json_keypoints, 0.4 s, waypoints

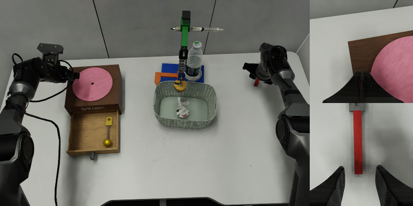R 558 -374 53, 31 -19 -93, -47 -88 2, 32. L 548 326 130, 52 -9 -85, -16 -99 1, 0. Camera 11 6 880, 48 2 -88, -2 -100 -3
{"right": {"points": [521.2, -351.7, 164.6, 570.5, -351.3, 52.1, 546.0, -397.0, 53.1]}, "left": {"points": [485.1, 336.5, 231.3, 546.3, 316.1, 129.6, 549.4, 335.8, 129.5]}}

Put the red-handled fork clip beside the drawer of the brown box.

{"right": {"points": [520.3, -353.4, 127.0, 569.7, -353.9, 14.8, 545.4, -398.4, 15.7]}, "left": {"points": [485.1, 336.4, 231.3, 546.3, 316.1, 129.6, 549.4, 335.8, 129.5]}}
